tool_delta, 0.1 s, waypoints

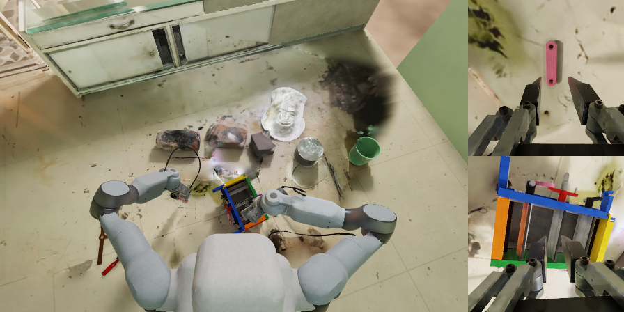R 87 1241 278, -26 95 16, -61 -29 74, 19. L -280 1444 389, 0 100 0, -50 0 -87, 31. Camera 1509, 2 91 41, 100 -2 0

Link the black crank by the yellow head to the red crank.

R500500500500500500501 L500499508500500499501
